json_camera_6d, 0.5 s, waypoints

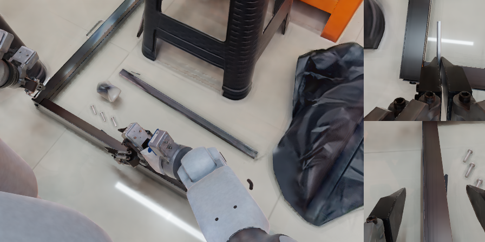R -174 48 943, -74 -18 65, 52 -76 38, 57. L -372 -90 978, 15 8 99, 91 39 -17, 3. Camera 951, 0 -45 -89
{"right": {"position": [-0.174, 0.048, 0.943], "rotation": [-0.429, -0.621, -0.656, 0.521, -0.763, 0.382], "gripper": 0.057}, "left": {"position": [-0.372, -0.090, 0.978], "rotation": [0.397, -0.918, 0.011, 0.905, 0.390, -0.170], "gripper": 0.003}}

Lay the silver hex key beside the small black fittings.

{"right": {"position": [-0.149, 0.047, 0.906], "rotation": [-0.434, -0.647, -0.627, 0.563, -0.738, 0.372], "gripper": 0.061}, "left": {"position": [-0.324, -0.123, 1.001], "rotation": [0.244, -0.968, 0.061, 0.913, 0.208, -0.350], "gripper": 0.000}}
